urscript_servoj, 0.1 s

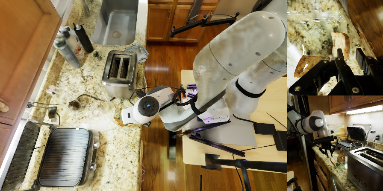R joints 6 -3 11 -153 -20 156 -25, 430 120 104, 16 -11 -98, -85 49 -19, 28. Camera 380 305 859, 3 -40 -91, -100 -8 0
servoj([0.1062, -0.0602, 0.1947, -2.6666, -0.3462, 2.7241, -0.4387])
rq_move(173)

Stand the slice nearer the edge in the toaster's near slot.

servoj([0.0847, 0.0287, 0.1867, -2.6406, -0.3924, 2.7974, -0.4095])
